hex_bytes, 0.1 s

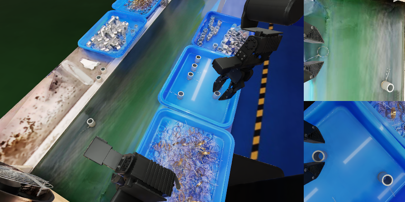R 275 550 374, -16 99 -6, -35 0 94, 39. L -102 554 81, -39 90 18, 42 0 91, 38. Camera 596, 0 85 52, 100 0 0

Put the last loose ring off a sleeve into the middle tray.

8828147768018027F8A107FA7FA877800800800A1E
